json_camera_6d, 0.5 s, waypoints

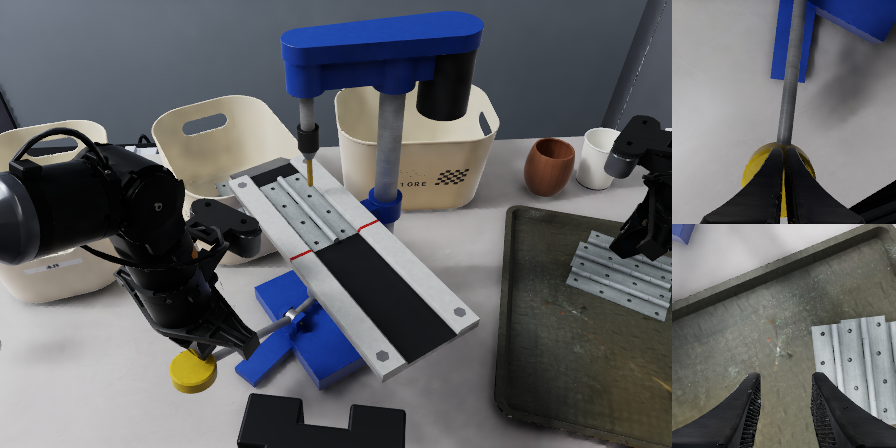R 336 15 634, -26 51 82, 63 -55 54, 30. L -136 123 569, 7 66 75, 84 37 -41, 0. Camera 597, 0 -74 -68
{"right": {"position": [0.336, 0.015, 0.634], "rotation": [-0.729, -0.660, 0.180, 0.634, -0.553, 0.540], "gripper": 0.030}, "left": {"position": [-0.136, 0.123, 0.569], "rotation": [0.541, -0.657, 0.525, 0.838, 0.366, -0.405], "gripper": 0.000}}

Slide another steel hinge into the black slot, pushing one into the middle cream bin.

{"right": {"position": [0.429, 0.068, 0.722], "rotation": [-0.814, -0.563, 0.146, 0.523, -0.600, 0.605], "gripper": 0.031}, "left": {"position": [-0.136, 0.123, 0.569], "rotation": [0.542, -0.657, 0.524, 0.837, 0.366, -0.406], "gripper": 0.000}}
